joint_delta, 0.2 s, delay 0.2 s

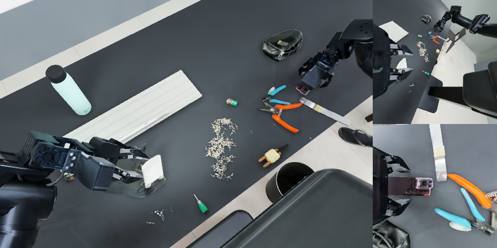R joints -22 -60 24 -45 49 -38 56, 356 -655 13, 4 -16 -99, 97 25 0, 75. L joints -46 45 -51 -104 13 -14 -88, 358 69 252, -36 -60 -72, -53 76 -37, 37. Camera 171 64 821, 34 -23 -91, -57 -82 0

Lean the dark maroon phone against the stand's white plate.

R493504504508503499497499 L500500500500500500500499
